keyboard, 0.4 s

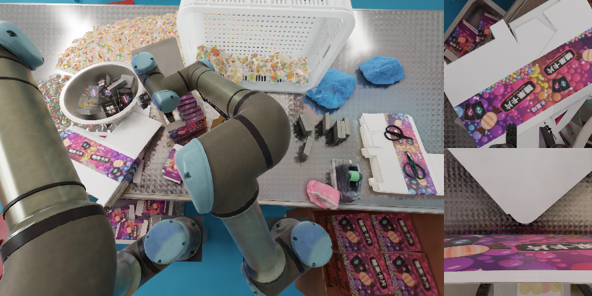R -249 798 481, 0 100 0, -43 0 90, 62. L -534 513 266, 0 100 0, -57 0 82, 20. Camera 852, -1 93 37, 100 2 0

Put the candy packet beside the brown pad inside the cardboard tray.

R> f1 z12 L> x1
